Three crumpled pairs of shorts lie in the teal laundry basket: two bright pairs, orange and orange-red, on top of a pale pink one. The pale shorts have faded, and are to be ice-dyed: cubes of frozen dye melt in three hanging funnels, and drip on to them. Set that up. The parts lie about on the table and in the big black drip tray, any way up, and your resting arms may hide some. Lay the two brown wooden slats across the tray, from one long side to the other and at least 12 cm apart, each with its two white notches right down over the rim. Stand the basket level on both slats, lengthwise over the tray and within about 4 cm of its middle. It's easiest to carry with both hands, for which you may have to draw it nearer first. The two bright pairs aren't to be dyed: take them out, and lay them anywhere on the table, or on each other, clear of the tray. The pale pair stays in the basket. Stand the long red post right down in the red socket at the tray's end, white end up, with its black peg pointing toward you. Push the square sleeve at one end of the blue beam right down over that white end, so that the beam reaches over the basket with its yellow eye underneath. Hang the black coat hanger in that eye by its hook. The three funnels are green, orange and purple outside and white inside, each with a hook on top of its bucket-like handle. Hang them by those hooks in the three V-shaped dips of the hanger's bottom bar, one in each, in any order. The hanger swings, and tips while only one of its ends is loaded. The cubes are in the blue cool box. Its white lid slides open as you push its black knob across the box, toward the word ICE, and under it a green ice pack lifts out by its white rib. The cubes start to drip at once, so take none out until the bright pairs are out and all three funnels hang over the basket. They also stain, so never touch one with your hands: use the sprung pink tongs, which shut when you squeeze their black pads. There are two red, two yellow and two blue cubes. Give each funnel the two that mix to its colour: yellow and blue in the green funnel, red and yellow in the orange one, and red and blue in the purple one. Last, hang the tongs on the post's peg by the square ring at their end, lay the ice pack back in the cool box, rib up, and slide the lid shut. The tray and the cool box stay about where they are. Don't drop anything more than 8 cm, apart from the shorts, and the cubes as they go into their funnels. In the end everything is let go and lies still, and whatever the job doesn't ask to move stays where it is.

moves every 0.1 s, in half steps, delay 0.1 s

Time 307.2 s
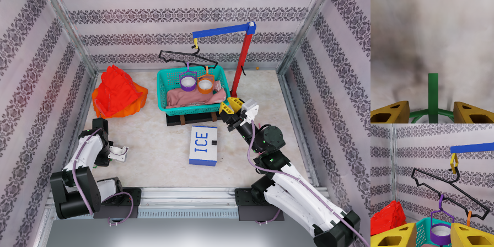C560 R536642358443477579581499558026 L407723335474596503498502400034

L499500498500498500467
L499500498500498500467
L499500498500498500486
L500500500500498500494
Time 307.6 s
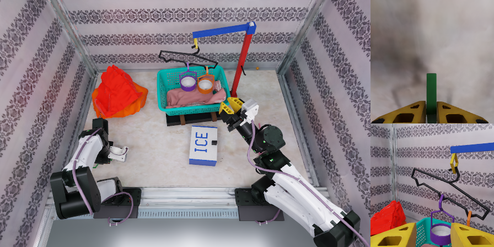C560 R536642358443477579581499558026 L407724335474596503498502400007

L500500500500498500494
L500500500500498500494
L503484484493500498494
L506468470486500496494
L509446471488498496494
L510424480492496494494
L515414505507490491494
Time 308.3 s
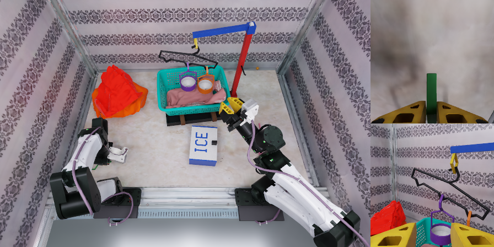C560 R536642358443477579581499558026 L407719332475597498498498400007

L519412519516484486494
L526430531524476479494
L531446540529470473494
L538460546532466470494
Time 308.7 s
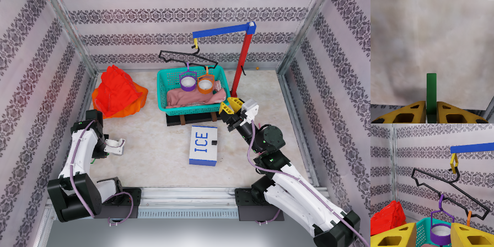C560 R536642358443477579581499558026 L408710337478597505505506400007

L543466550533462467494
L547462560534458469494
L550456569539456471494
L553442579543454476494
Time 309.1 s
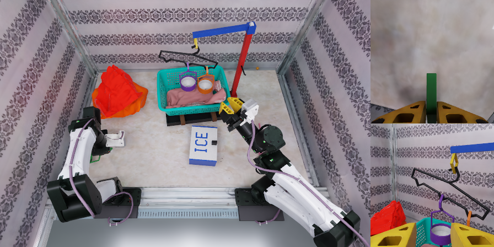C560 R536642358443477579581499558026 L412707342488598513528516405007

L559430583544456480494
L568414584548456479494
L574402584551456477494
L579396578553456475494
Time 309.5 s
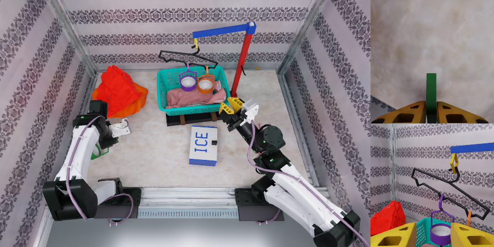C560 R536642358443477579581499558026 L420701350491596525544526414007

L581388573554456472494
L581382567555458470494
L580376565556458467494
L579374561555458463494
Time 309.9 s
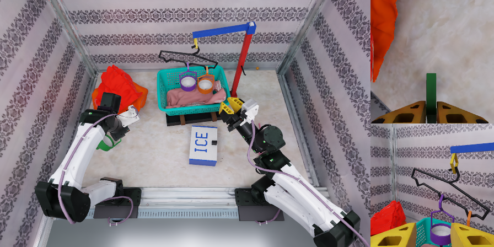C560 R536642358443477579581499558026 L433690357495591541560536428007

L578374559556458461494
L576376560555460459494
L575380562553460458494
L575380567552460456494
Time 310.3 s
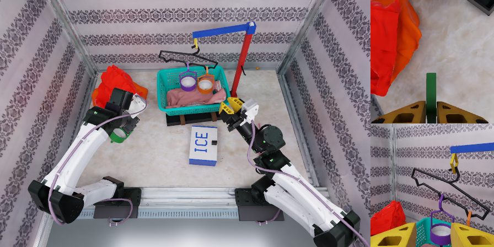C560 R536642358443477579581499558026 L446677363499581559576539448007

L576382571552460454494
L575382573553460453494
L574378571555460453494
L574376571556462455494
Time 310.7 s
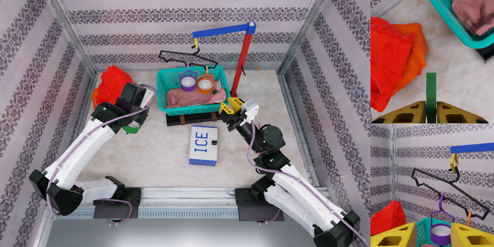C560 R536642358443477579581499558026 L457667371499571571588534467007

L575376569554464455494
L577378566555466457494
L575378562555468457494
L575382556555468457494
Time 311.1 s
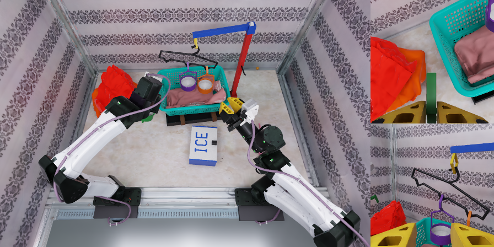C560 R536642358443477579581499558026 L469658379496557582595528485007

L573382555555468457494
L570388554555468457494
L567394552552468456494
L557412554549470459494
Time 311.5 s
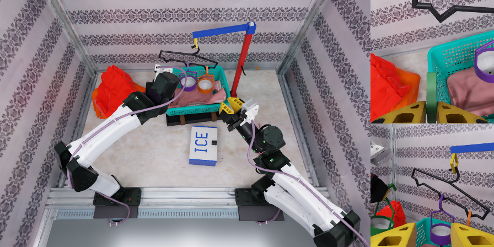C560 R536642358443477579581499558026 L478652386491545589598520500007

L547426555544474461494
L531436540535480468494
L521444535530488472494
L513448531527492475494
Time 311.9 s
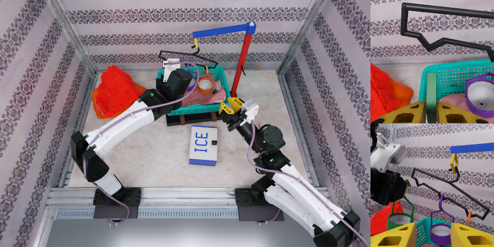C560 R536642358443477579581499558026 L485651393484534593599512512007

L509454531524494477494
L509464526519496483494
L506474528516496486494
L507478525514498486494
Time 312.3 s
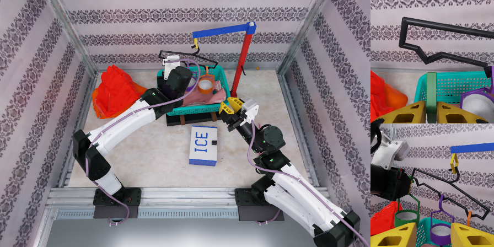C560 R536642358443477579581499558026 L485649396485531594599506514007

L507482525513498489494
L509488524511500490494
L511490524510502492494
L512490521510502492494
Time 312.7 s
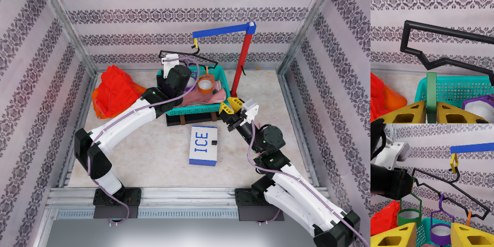C560 R536642358443477579581499558026 L484649399483530594599505516007

L515484518511504490494
L515482514511504490494
L517480511509504490494
L514478510509504490494
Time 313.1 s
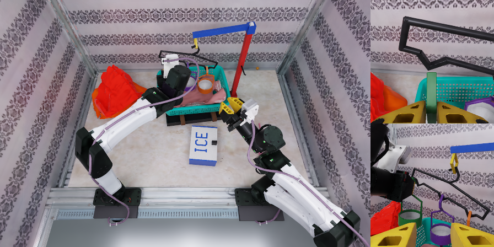C560 R536642358443477579581499558026 L484650400483529594599505516007

L514478510509504490494
L514478510509504490494
L513480508509502490494
L511482507508502493494
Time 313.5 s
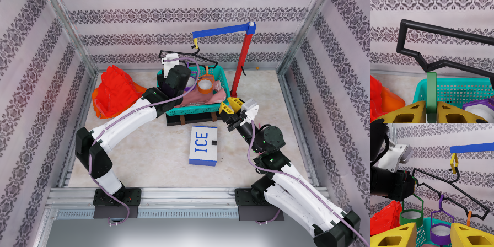C560 R536642358443477579581499558026 L485650400484528595599503515007

L506486504505502496494
L503488503
L502492499
L500494500
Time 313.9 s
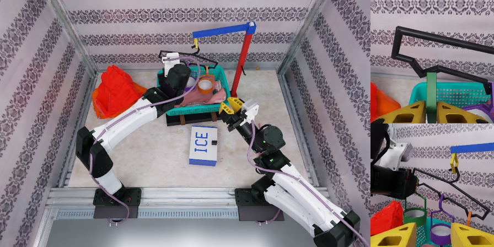C560 R536642358443477579581499558026 L486649401486526595599501515007

L500494500
L500494500
L500494500
L500494500
L500496500
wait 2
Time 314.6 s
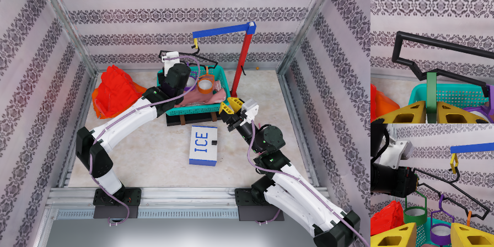C560 R536642358443477579581499558026 L486648401486526596599501515007

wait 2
L500500511502502499494
L502498523506504498494
L501498532504504499494
L501498534
L503498531
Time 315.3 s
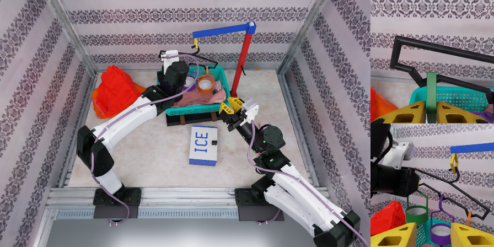C560 R536642358443477579581499558026 L485648404486525596599501514007

L504494528
L499490528505500496494
L494490530505498496494
L495492521505498496494
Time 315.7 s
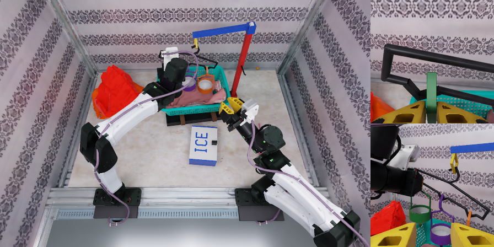C560 R536642358443477579581499558026 L485649409486526596599501514007

L498492511
L503492503
L506490500
L502500499
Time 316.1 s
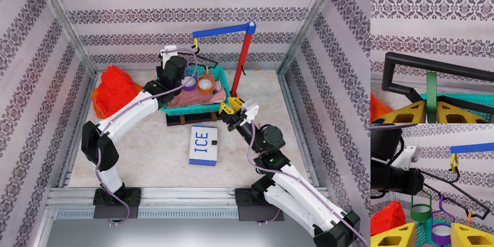C560 R536642358443477579581499558026 L484649411485525595599501516007

L497510499
L494522496
L489536493
L488536491
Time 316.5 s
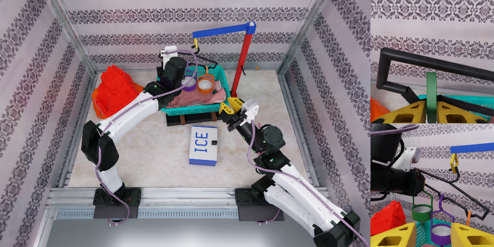C560 R536642358443477579581499558026 L484651411485525596599500515007

L490524491
L495516491
L499514490505500496494
L503516490
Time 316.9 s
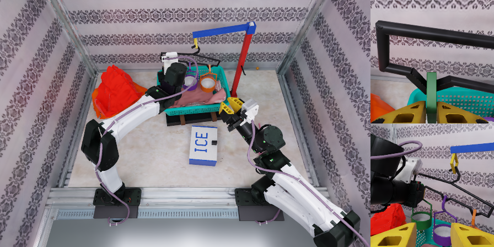C560 R536642358443477579581499558026 L484658412485525596599501515007

L507518491
L505516490
L507522491
L508526493
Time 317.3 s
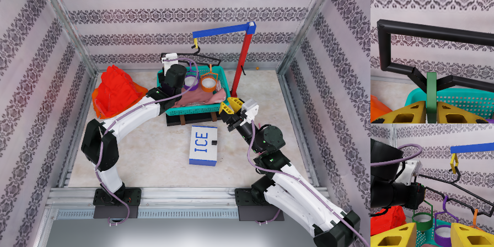C560 R536642358443477579581499558026 L484658412485524596599499515007

L510532492
L512536492
L514542493
L516544492
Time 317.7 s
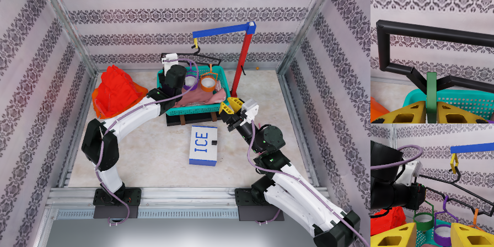C560 R536642358443477579581499558026 L485659412486523596599498515007

L514542491
L509536490
L505530490
L502528489
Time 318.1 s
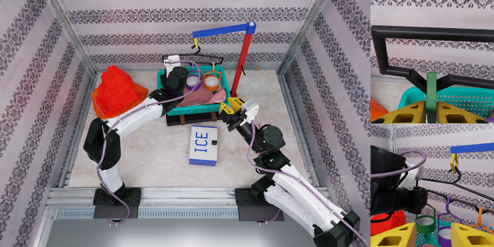C560 R536642358443477579581499558026 L486661413486523596599499514007

L504528488
L504528488
L503522490
L500514494
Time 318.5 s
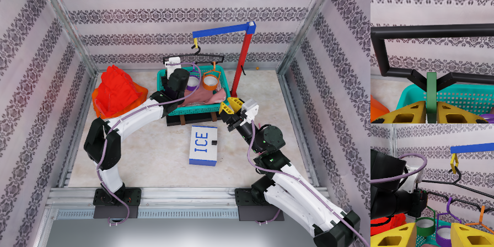C560 R536642358443477579581499558026 L487663412486523596599500514007

L496508499
L494508500
L496508499
L496508499
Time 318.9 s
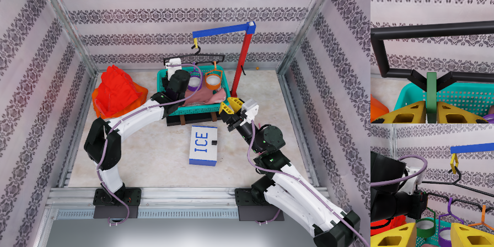C560 R536642358443477579581499558026 L487663411486523596599499515007

L496506499
L496506499
L496506499
L496506499
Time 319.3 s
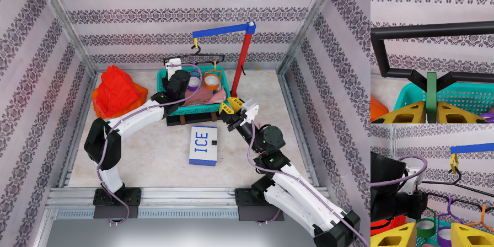C560 R536642358443477579581499558026 L487663411486523596599499515007

L497506499
L497506499
L499506498
L500504500
L500504500
L498504501
L498504501
L500504500
L500504500
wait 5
R489526500496496489500 L499500503500500500520
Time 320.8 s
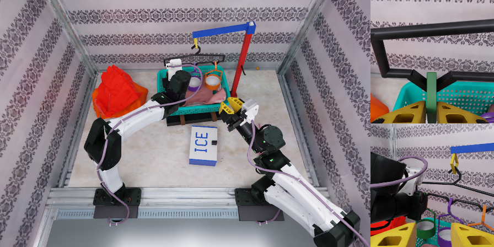C560 R536642358443477579581499558026 L488664411486523596599499515007

R478550499489490476500 L501498502502500499520
R473580497483486466475 L501496502501500497516
R470602494478484457475 L503484503506502494500
R476590494481486464491 L505476502507502491500
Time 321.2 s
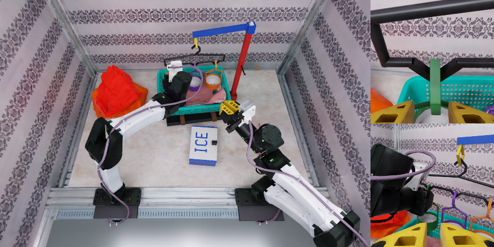C560 R534647358439484578579495561005 L487667411484526595599503516026

R477600489478484461500 L500472483507498491500
R479608484474484458500 L497472463506494492500
R485594486478486463500 L499474460506496494500
R486596478476484462500 L501464444506498494500
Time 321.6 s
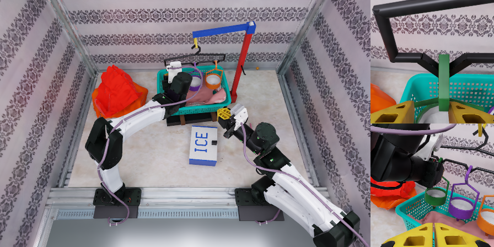C560 R531659356432504574573488567000 L486669409480528594598505519026

R486594467474480458500 L505448430509500490500
R490592459475476454500 L515440416508506487500
R492580454477472453500 L521442410504514486500
R496566459479470454500 L520454406494526483500
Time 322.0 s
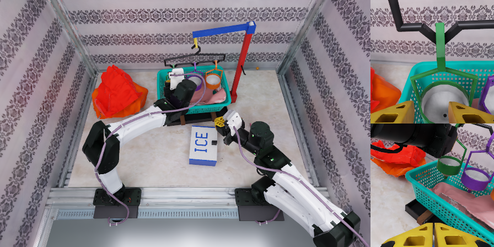C560 R530670353429525566564483575000 L489668399482529594598506517026

R499564462479468454500 L513466406486534484500
R508564474478470455500 L497470408477542478500
R513570478475470454500 L489472410474546473500
R516566479474470458500 L480472407473544471500
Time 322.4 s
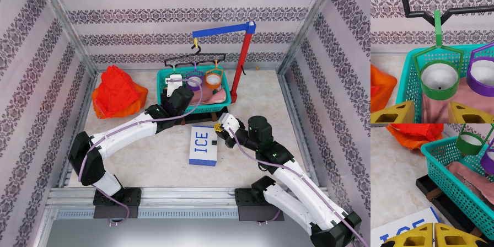C560 R531677351430544556552479583000 L487665386496539592600502503026

R518558479476470462500 L477474406475542471500
R515550478479474469500 L478478421480534473500
R515542476480474473500 L476480420482532474500
R517540477479476476500 L476478415486530473500
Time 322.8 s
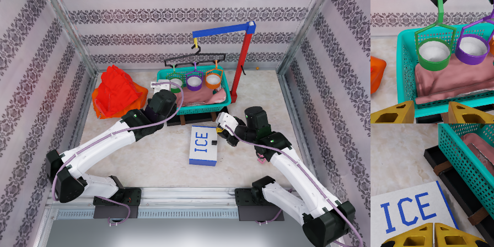C560 R534683352434561544541480589000 L482663374513549586599492489026

R520540480478476474500 L473474408486530473500
R522540479475476473500 L475470405487532471500
R524540477474472473500 L478474402486534471500
R521538476475474477500 L486484412487532475500
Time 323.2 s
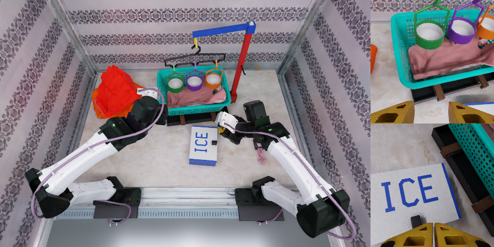C560 R537687353440573534532483593000 L475661361527553580596481480026

R524546472472472476500 L498492410479534478500
R527552467469468473500 L508498408475538477500
R520540467474474480500 L513496430481532481500
R518548466475476483500 L518490436481530481500
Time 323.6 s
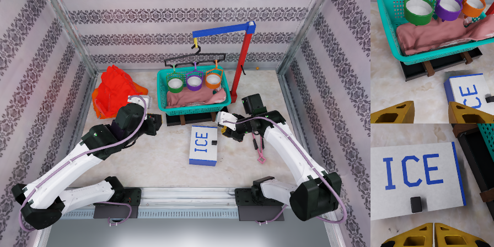C560 R540693354446582520521489597000 L473663350539560570592474471026

R517552464478478487500 L520486444483528483500
R516558469478480487500 L522480448483526483500
R515552469479484488500 L518470455489522481500
R512548468482488492500 L519460464493520479500
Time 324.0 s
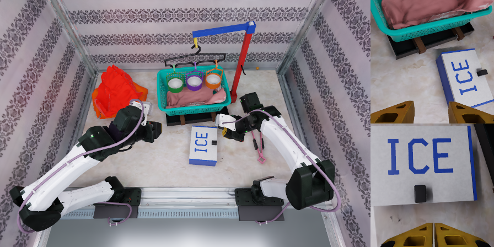C560 R542698354449585513513492599000 L474667345544568559590470468026

R511546466483492493500 L519458470497518480500
R511548466483494495500 L518456474499516479500
R510548469485496495500 L519456476502514480500
R508546474488496496500 L520456478502514480500
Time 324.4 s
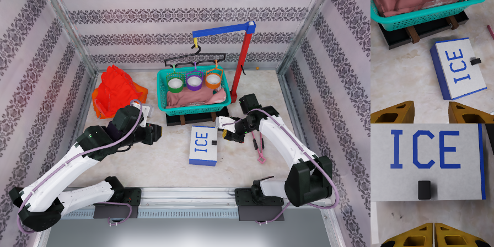C560 R542701353450586510511495599000 L475667341547570553588467466026

R505544477488496496500 L518456479502514480500
R505544479488496496500 L520456478502514480500
R505538477488496496500 L519456481502512480500
R505532477490496497500 L518456485504512482500
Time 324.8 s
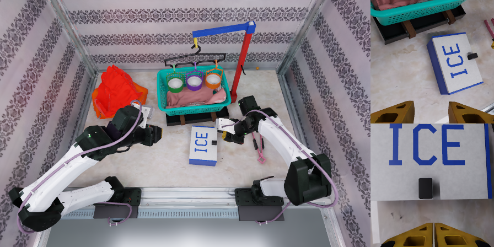C560 R542704353450586509510495599000 L475668340548572550587466465026

R506528476490496497500 L517454488506510481500
R506526475490496497500 L518454490507510483500
R506524475488496496500 L516456492508510482500
R505524473488496496500 L516454492508510482500
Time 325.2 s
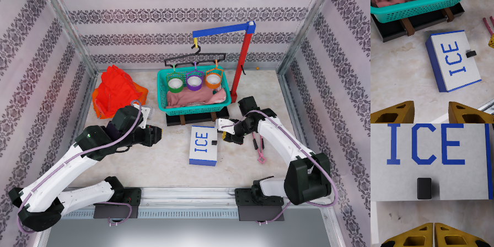C560 R542705353450586509510495599000 L475667339549572549587465465026

R505520477489498498500 L514460493507508485500
R505516479490498497500 L509466497508504487500
R503510484493498498500 L506474500507502489500
R501504491 L505484502506502492500
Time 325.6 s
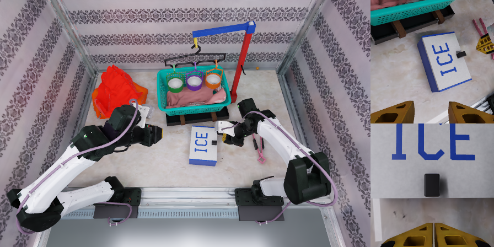C560 R543708351451587507509497600000 L476663338555568548583460462026

R501502491 L506490504504500494500
R502502493 L504496505
R500500494
hold
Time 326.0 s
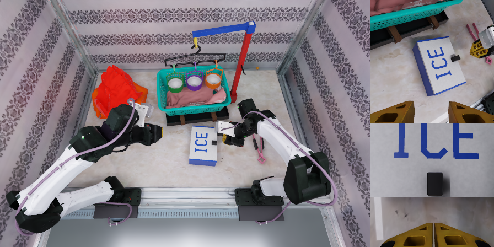C560 R543708350451587506509498600000 L477662338557566549582459460026

L498504501
L498506501
L497506499
L498506501
L498506501
L498508501
L498508501
L500508500
L499506498
L500504500
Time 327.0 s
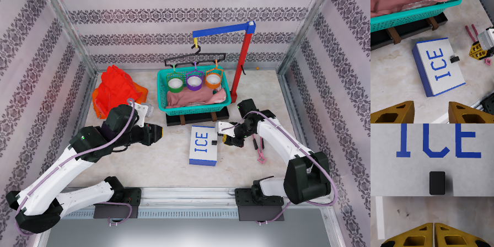C560 R543708350451587505509499600000 L477662338557566549582458460026

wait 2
R494512513504502501500
R488526526510504503500
R481542524504506501500
R474550522502506499500
R453532523504506501500
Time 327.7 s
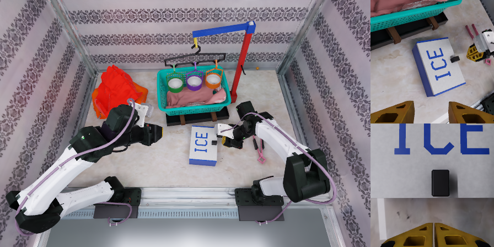C560 R541714349452588503509502600000 L477662338557566549582458460026

R439516526507506502500
R423502527510504503500
R417498529510504503500
R410492534510504505500
